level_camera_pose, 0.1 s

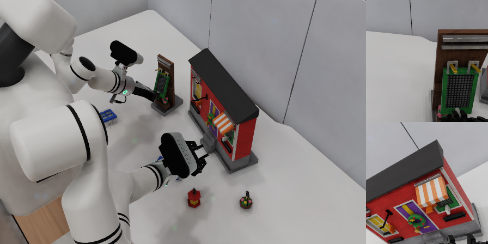R 46 848 681, 56 46 69, 48 50 -72, 22. L -85 907 956, 50 70 51, 71 0 -70, 6. Camera 989, 0 73 68, 100 0 0
R511712420556546569548550428022 L479727489550570551571500430006

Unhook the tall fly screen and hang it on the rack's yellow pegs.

L479727489550570551571500430004
